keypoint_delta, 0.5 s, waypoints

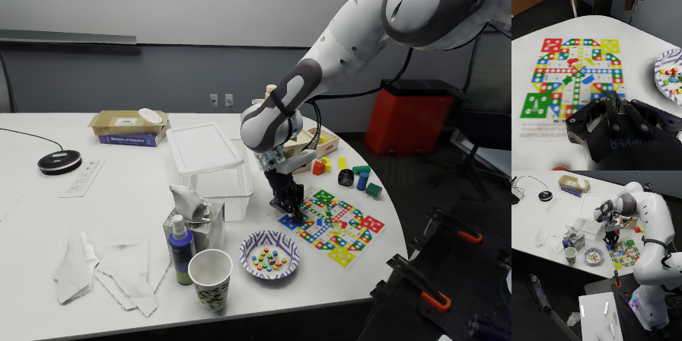R 145 571 602, 44 78 -45, -71 -1 -70, 11. Camera 590, 2 56 83, 100 -4 0

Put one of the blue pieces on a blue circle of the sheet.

R501500504495497491510497506
